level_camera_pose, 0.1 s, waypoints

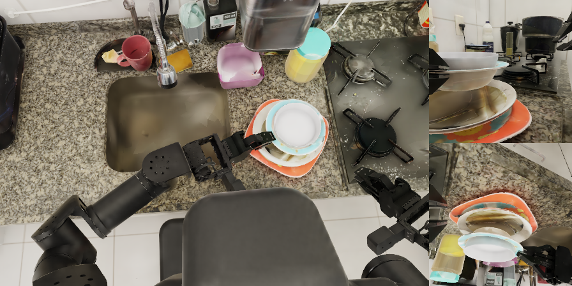R 367 825 188, -46 57 68, -32 -82 48, 13. L 147 858 298, 89 24 39, -22 97 -10, 2. Camera 957, 0 95 31, 100 0 0
R592706297454557568468418548013 L537714325589524539478597490002

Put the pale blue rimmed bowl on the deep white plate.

R592706297454558568467418548013 L537721325589525539477597490000
